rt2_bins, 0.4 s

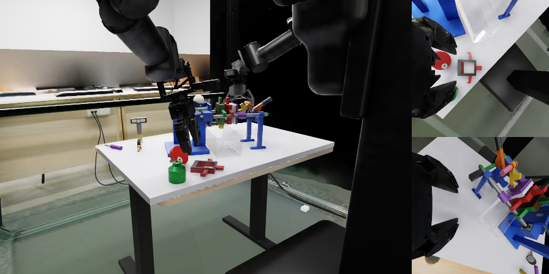R 474 -103 67, -34 29 -90, 85 49 -16, 76. L 246 277 55, -18 -18 -97, -70 72 -1, 79. Camera -407 690 313, 79 -55 -26, -57 -82 0

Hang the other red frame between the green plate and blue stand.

0 128 128 128 128 128 128 20 123 122 105 128 128 128 10
